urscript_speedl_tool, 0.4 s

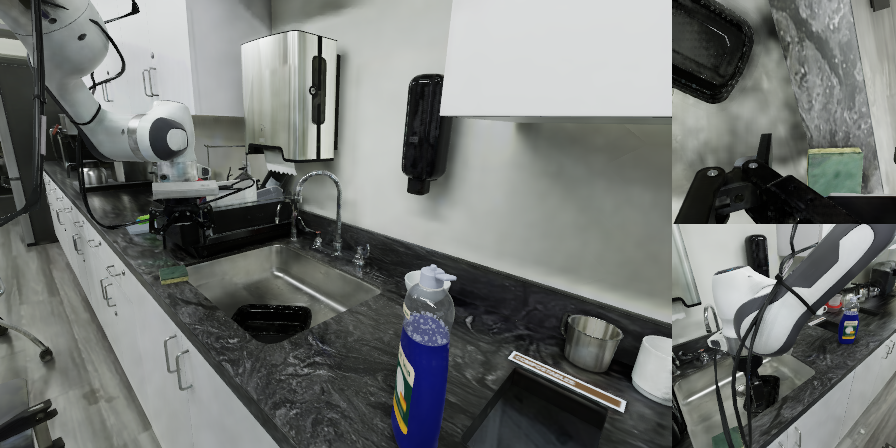R -376 309 807, 0 100 -1, -88 0 -47, 87. Camera 437, 1 28 96, 100 -3 0

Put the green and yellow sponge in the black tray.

speedl(in_tool([-0.099, 0.042, 0.042, 0.00, -0.02, -0.06]), a=5)
rq_move(1)
